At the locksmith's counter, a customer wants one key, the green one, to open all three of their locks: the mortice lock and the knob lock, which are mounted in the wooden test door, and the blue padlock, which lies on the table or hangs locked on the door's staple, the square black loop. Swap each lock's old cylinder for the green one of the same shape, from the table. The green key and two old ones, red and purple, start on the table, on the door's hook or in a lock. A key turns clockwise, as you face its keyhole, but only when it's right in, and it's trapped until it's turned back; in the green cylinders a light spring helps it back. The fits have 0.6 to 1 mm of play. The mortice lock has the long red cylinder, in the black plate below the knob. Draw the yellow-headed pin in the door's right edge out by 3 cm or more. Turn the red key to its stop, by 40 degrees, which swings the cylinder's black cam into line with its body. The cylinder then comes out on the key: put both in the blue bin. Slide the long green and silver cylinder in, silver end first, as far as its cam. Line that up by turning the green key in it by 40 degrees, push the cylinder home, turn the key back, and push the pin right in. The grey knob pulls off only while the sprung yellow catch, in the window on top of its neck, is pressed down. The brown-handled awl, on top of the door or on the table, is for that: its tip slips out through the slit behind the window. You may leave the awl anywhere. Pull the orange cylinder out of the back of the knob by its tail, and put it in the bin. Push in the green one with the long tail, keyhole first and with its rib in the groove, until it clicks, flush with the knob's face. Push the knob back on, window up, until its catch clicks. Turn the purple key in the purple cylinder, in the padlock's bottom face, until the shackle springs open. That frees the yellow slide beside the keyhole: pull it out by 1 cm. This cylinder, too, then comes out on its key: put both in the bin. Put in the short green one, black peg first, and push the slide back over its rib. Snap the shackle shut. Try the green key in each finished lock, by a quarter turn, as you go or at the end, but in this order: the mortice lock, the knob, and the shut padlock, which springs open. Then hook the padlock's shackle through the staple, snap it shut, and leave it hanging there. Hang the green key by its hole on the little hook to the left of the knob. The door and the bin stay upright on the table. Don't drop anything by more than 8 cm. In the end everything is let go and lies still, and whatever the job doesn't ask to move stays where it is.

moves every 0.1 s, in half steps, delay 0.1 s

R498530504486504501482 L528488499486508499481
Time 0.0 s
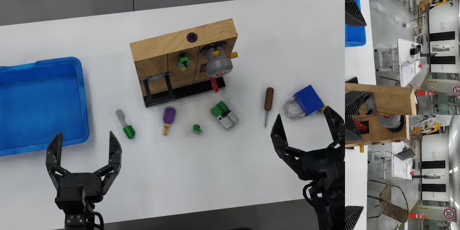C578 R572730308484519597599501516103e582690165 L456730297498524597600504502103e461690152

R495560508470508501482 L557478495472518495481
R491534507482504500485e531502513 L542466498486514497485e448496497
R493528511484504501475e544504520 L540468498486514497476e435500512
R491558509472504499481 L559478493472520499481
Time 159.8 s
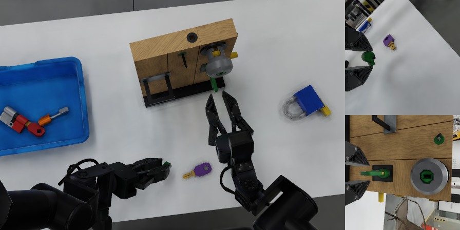C578 R530756319480534592597496523026e595696203 L497782279571563531432552551026e424662239

L487504487527522509490
L485506487527522509490
Re507498509 L488506483525524508490
Re509496509 L485506485527522511490
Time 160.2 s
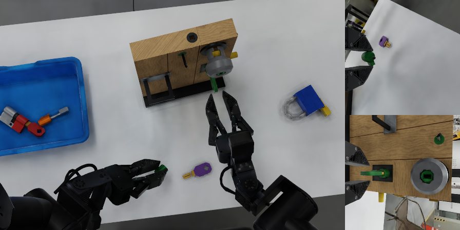C578 R530756319480534592597496522026e595696203 L495782276573561531440535572026e424664238

L487504487527522509490
L487504485525522508490
L487504489525520508490
L491504491518514506490
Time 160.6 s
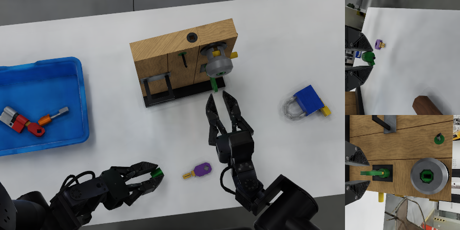C578 R530756319480534592597496523026e596695204 L493781274575559532451516586026e425665238

L491506491518514506490
L491502489522518506490
L491504491516512505490
L494504497506504503490
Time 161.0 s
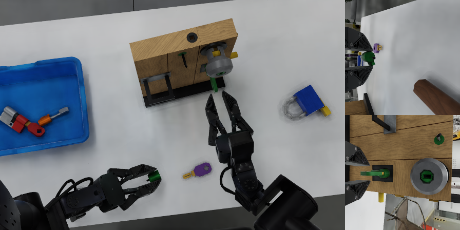C578 R530756319480534592597496523026e596695204 L491782272576557531461501592026e426667237

hold
hold
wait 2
R494508522 L500520498497500506490
R490516543500500502500 L500538498497500510490
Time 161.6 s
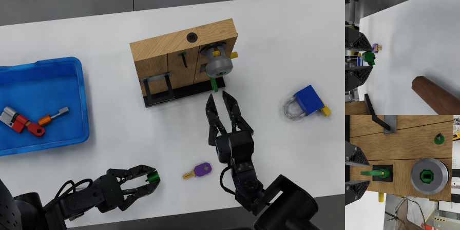C578 R530756319480534592597496523026e595695205 L491783272575558531462500592026e426668237

R490512545 L502534498497500506490
R495508536 L502528498
R496504518 L502522498
R497498508 L502518496
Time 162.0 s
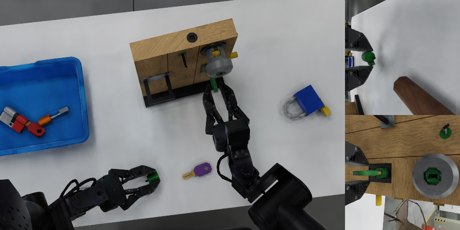C578 R529759326480534592597497523026e591696210 L491789272573561531462500592026e429671236

L502510498
Re505498509
R500500500500500500474e505498509 L502500500500500502518
R498500500500498500474 L500498502500500502518
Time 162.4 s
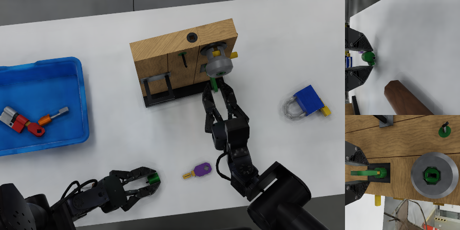C578 R528759327480534592597497522022e590696211 L491791271573561530462500592027e430673234

R500500500500500500483 L500496504500500500516
R500500500500500500493 L500500502500500500507
R500500500500500500493
R500500500500500500493
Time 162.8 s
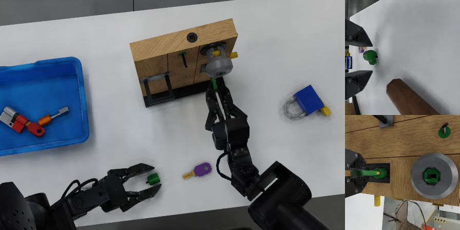C578 R528759327479534592597497523008e591696211 L491790272573561530462500592043e430672235

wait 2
R500500500497500516493 L488472495
R500500500493498532493 L475446490
R500500500494500522493 L474458504
R500500500494500518493 L481454510e459454508
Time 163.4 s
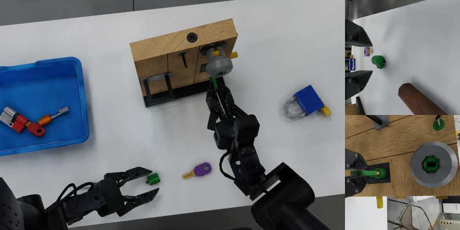C578 R528759327474533591597510523008e591696210 L489785269573561530462500592043e426666237

R500500500494500526493 L488438501e451438508
R500500500494500522493 L485434511
R500500500494500526493 L491442515496492496500
R500500500491500535493 L493448509489488493500
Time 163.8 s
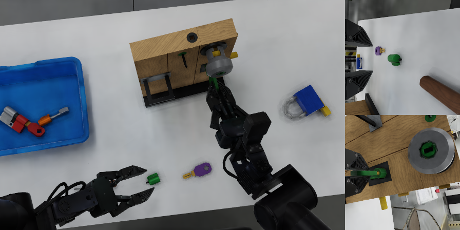C578 R528759327469533589594527523008e591696209 L487775269573561530461501592043e418657239

R500500500491500537493e502500500 L495456510483482488500
R500500500491500535493e504498502 L497464514479478486500e466480479
R502500500491498533493 L501476510477476484500e470492475
R502500500491498535493 L503478514477474484500
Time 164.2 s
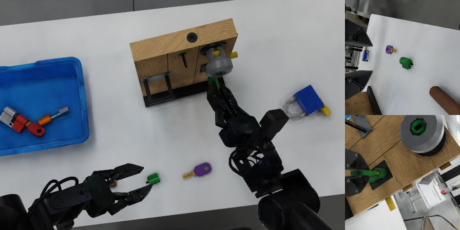C578 R528758327460529587582553521008e591696209 L486767271574559532450517585043e413651237

R502500500491498535493 L503486506475476484500
R500500500491500537493 L503486506475476484500
R500500500491500537493 L503486508475476484500
R500500500491500535493 L505486507475476484500
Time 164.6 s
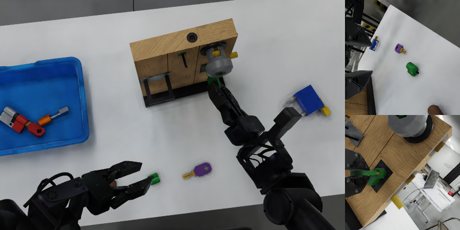C578 R528758327451522584564574517008e590696209 L487764273575557535439538569043e410650234

R500500502491498535493 L505486507475476484500
R500500502491498537493 L505486507475476484500
R502500502489500537493 L505486507475476484500
R500500502489500535493 L505486507475476484500
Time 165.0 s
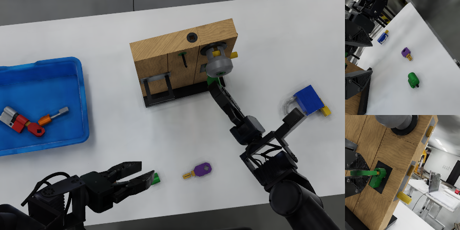C578 R528758327445514583541590512008e589696211 L488762274574555538433557548043e407650232

R500500502491498535493e498496526 L503486508475476484500
R500500502491498535493e495494532 L505486509475476484500
R500502502491498533493 L505486509477476484500
R500500504491500535493 L505484509478476482500e486504479
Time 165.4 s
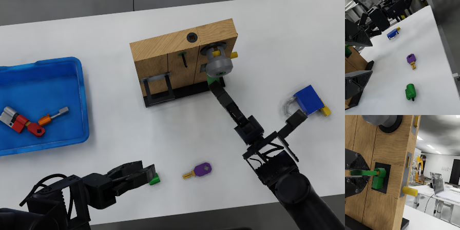C578 R528757327442504581515599506008e587696215 L488759276573554541434571524043e405649230

R500500504491500537493 L503486506476474482500e486504479
R500500504489498537493 L501486508475474484500
R500502504492498519493 L505486507475476484500
R500502504 L505484511475476484500
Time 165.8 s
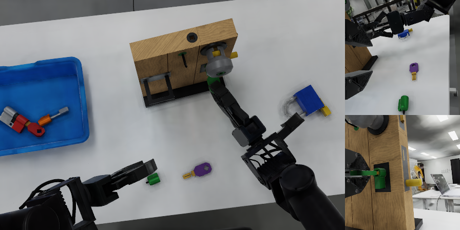C578 R528757327441495581490600499008e583695222 L489757277572553545441581498043e403649227

L505486509475476484500
L503486508477476484500
L502492504487486491500
L502494504487486491500
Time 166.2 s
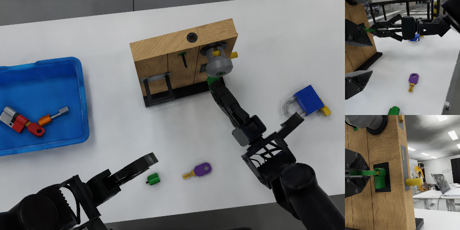C578 R528757327441495581489599499008e583694223 L490754279570553548453585476043e402649225

L501492506479478486500
Re507496509 L502492504487486491500
Re507496509
hold
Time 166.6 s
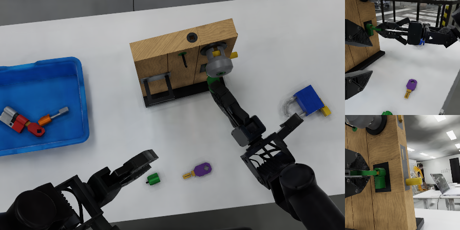C578 R528757327442495581488599498008e583694223 L490753280569553550461585463043e401649224

hold
hold
hold
R500502502503500488493 L508480519510506503500
R500502502506500476493 L516458540522510504500
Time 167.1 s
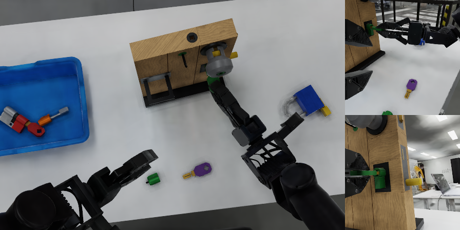C578 R528757327441495581491600499008e584694223 L490753280569553550461585464043e401649224

R500502500504502476493 L518454548524508504500
R500502500504502476493 L520452548524510504500
R500502500507500472493 L522448550528512505500
R500500500506500476493 L518452548526510504500
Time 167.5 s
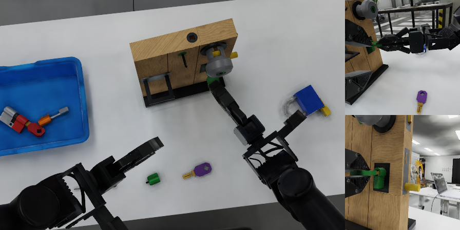C578 R528757327441502581509600504008e588695218 L494744289571547553456588481043e402647226

R500500500504500476493 L520452544524510502500
R500500500507500472493 L522448550526510504500
R500500500506500476493 L518452548524510504500
R500500500504500478493 L518452548526510504500
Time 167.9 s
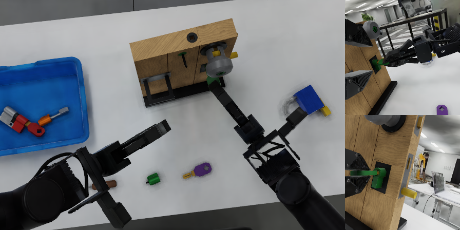C578 R528758327442509581527596508008e591695215 L498735297574540555453588500043e403645229

R500500500506500474493 L519450552528510505500e507498511
R500500500506500476493 L518454548524508504500e507500509
R498500500504500476493 L516458546524506504500
R498500500507500472493 L518454548528508507500
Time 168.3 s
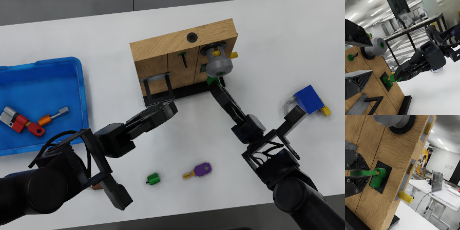C578 R528758327444516581544589512008e593695214 L502726306576532556450585519043e405644232

R500500500506500478493 L518454546524508504500
R500500500504500478493 L518452548526506504500
R498500500507500472493 L519450552530506507500
R498500500506500476493 L518456544524506504500
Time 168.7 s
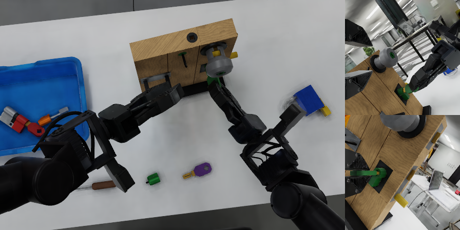C578 R528758327448523582559579516008e595694213 L505717315578525557449578536043e407643235

R498500500506500478493 L518454546524506504500
R498500502506500474493 L520450550530506507500
R498500500504500476493 L520452546526506504500
R498498500504500476493 L520454544526506504500
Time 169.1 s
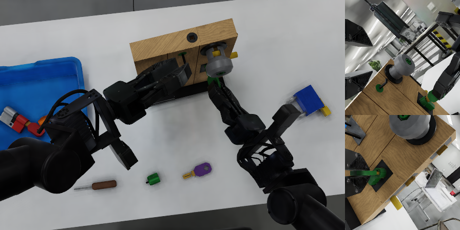C578 R528758327453528584573566519008e597694214 L509708324580518558448568551043e411642240

R498498502506500474493 L520448550530506507500
R498500500506498478493 L520454544526504504500
R498500500506498476493 L520452544526506504500e521506516
R498500502507500472493 L522452546528506507500
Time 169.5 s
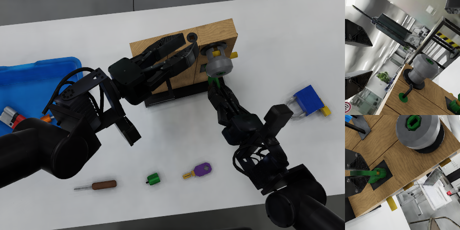C578 R528758327458532585583551521008e598693215 L513699332581510557447555565043e415641244

R498498500504500478493 L516458544524504504500
R498498500506498474493 L512480519512504501500
R498500502509498465493 L503494506
R496500502507498463493
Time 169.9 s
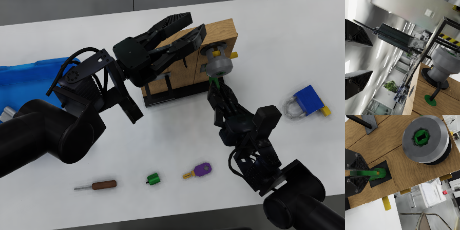C578 R528758327465536587592532523008e599692216 L515693339583505556448545573043e419642246

R496498500507498465493
R498498502509498465493
R498498502509500465493
R499498484504500480493
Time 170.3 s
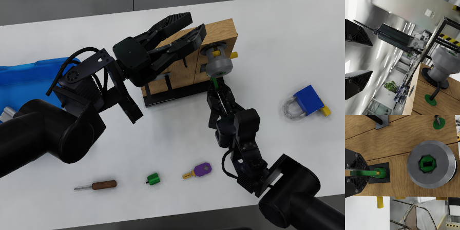C578 R529758327475539589597505525008e600691219 L515693339583504556448545573043e419642246

R503498468
R508502455500498502493
R509502451
R511480447
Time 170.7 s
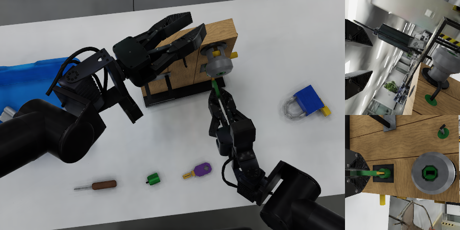C578 R530758321477539589597500525008e603691217 L515693339583504556448545573043e419642246

R511458447
R508460461
R505456466
R507444468
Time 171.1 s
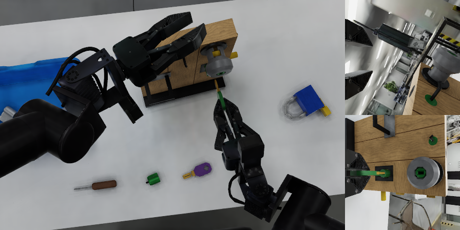C578 R532750313477538589597500525008e611688213 L515693339583504556448545573043e419642246

R507434468502500500493e538480479
R504454480e522488482
R504460482
R505458484
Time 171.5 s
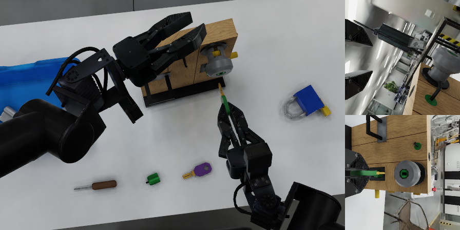C578 R533740308477538590597500525008e618684210 L515693339583504556448545573043e419642246

R503458486
R503466488
R503474490
R503480494
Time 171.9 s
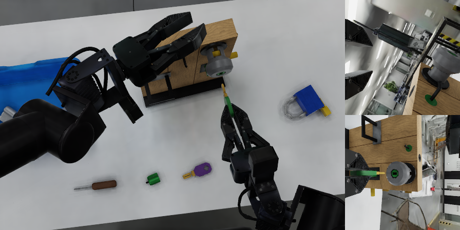C578 R534732305477538590597500525008e621681210 L515693339583504556448545573043e419642246

R500488502
R499492510
R499490514
R497488516502500500493
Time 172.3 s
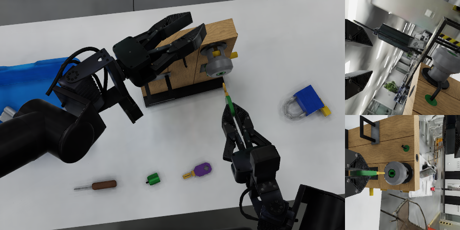C578 R534730306477538590597500525008e622680210 L515693339583504556448545573043e419642246

R495488516
R495492512
R497494506
R500496502
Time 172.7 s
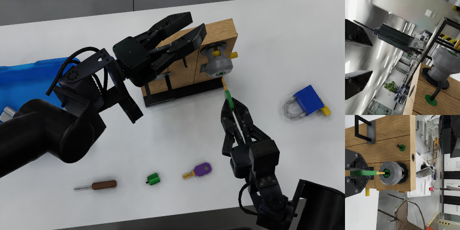C578 R533729308477538590597500525008e622681211 L515693339583504556448545573043e419642246

R500498502
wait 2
R497500508502500502493
R497500512
R499498510
R499496508
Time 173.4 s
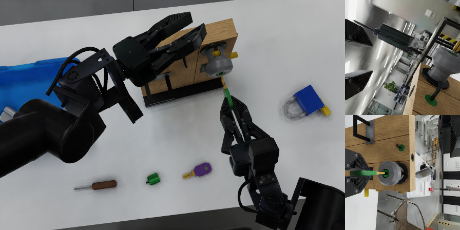C578 R533729309477537590597500525008e621681212 L515693339583504556448545573043e419642246

R497500508
R497500508
R497500508
R497500508
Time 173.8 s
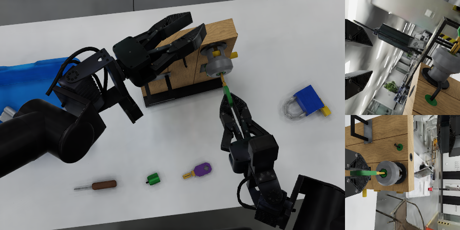C578 R533728310477537590597500525008e621681212 L515693339583504556448545573043e419642246

R499500508
R500500504
hold
hold
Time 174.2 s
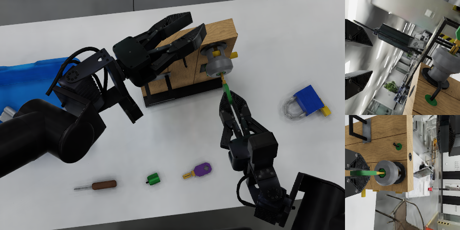C578 R533728312477537590597501525008e620681213 L515693339583504556448545573043e419642246

hold
R497500508500500502493
R497500514
R497498516
R497498516
R497500516
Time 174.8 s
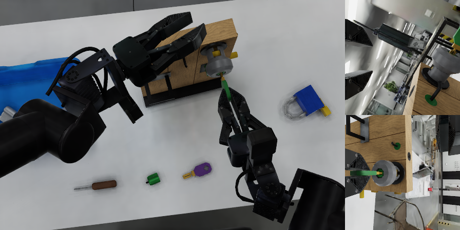C578 R532728314476537590597501525008e619682214 L515693339583504556448545573043e419642246

R497498516
R497498510
R500500504
hold
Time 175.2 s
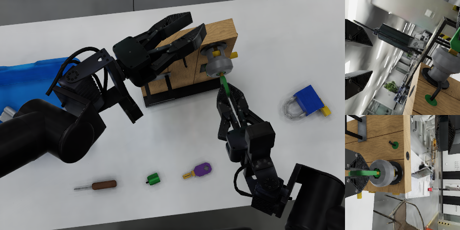C578 R531728316477537590597501525008e618682215 L515693339583504556448545573043e419642246

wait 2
R500498502496500518493
R498500500493498533493
R502500500493500537493
R502500500491500537493
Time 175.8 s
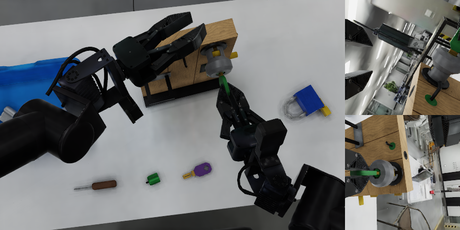C578 R531728316470536589595517525008e619682213 L515693339583504556448545573043e419642246

R502500500491500537493
R502500500493500535493
R502500500491500535493
R500500500491500537493
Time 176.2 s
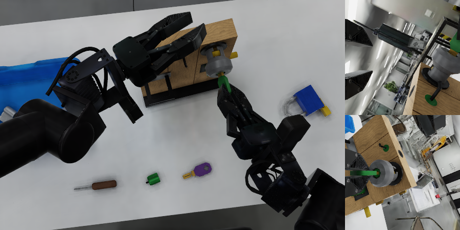C578 R531728316460532586586544524008e619683209 L515693339583504556448545573043e419642246

R502500500491500537493
R502500500491500537493
R502500500491500535493e488510475
R500500500491500535493e486512477
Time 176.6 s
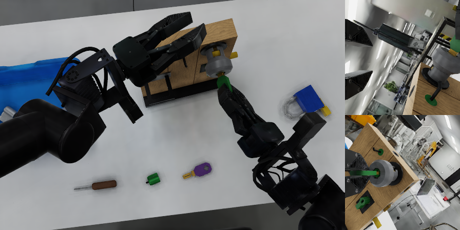C578 R531728316451525584570568520008e619684206 L515693339583504556448545573043e419642246

R502500500491500537493
R502500500491500537493
R502500500491500535493
R500500500491500535493
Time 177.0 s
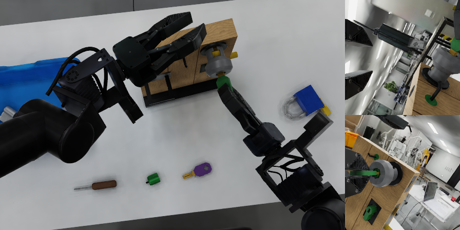C578 R531728316445517582549586515008e617686202 L515693339583504556448545573043e419642246

R500500500491500537493
R500500500491500537493
R500500500491500535493
R500500500491500535493
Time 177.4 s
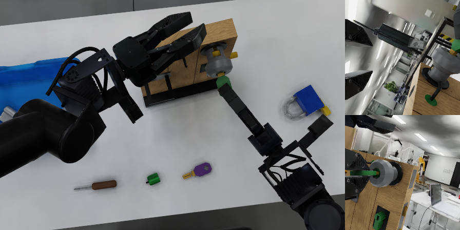C578 R530728316441507581523597509008e614687201 L515693339583504556448545573043e419642246

R502500500491500535493
R502500500491500537493
R500500500491498537493
R500502502491498535493
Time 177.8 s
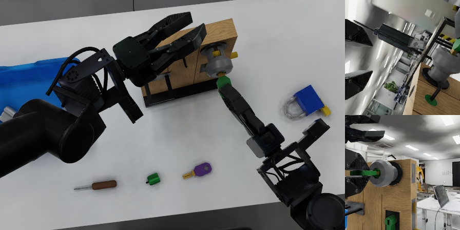C578 R531727316441496580495600502008e612689201 L515693339583504556448545573043e419642246

R500502502494500520493e482510498
Re489506493
hold
hold
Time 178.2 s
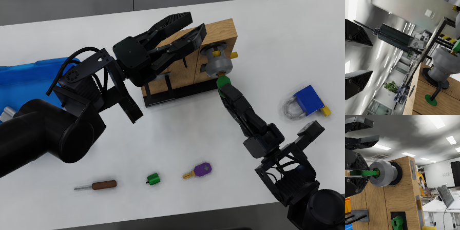C578 R531727316441491581483599499008e609690201 L515693339583504556448545573043e419642246

hold
R500502500503500484493
R500502500507500468493
R500500500507500465493
R500500500507500467493
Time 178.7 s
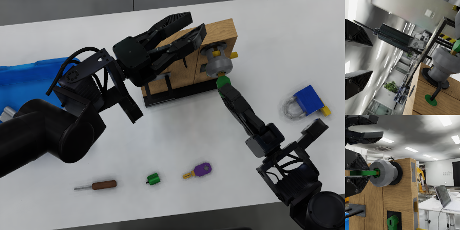C578 R530727316440497580498600502008e611689201 L515693339583504556448545573043e419642246

R500500500509500467493
R500500500509500467493
R500500500507500467493
R500500500507500465493
